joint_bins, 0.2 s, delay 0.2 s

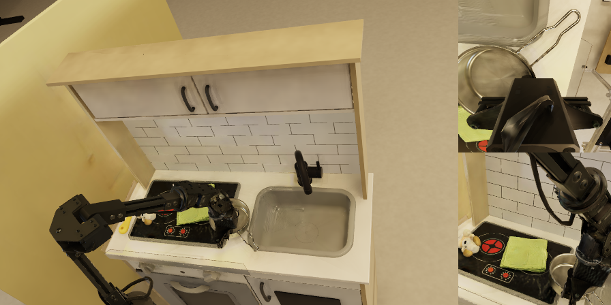R joints -33 7 33 4 51 48, 223 -137 116, 0 7 -100, -100 -9 -1, 7. Camera -198 -502 916, 59 38 -71, 24 -93 -29

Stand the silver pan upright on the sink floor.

118 144 105 126 134 97 0
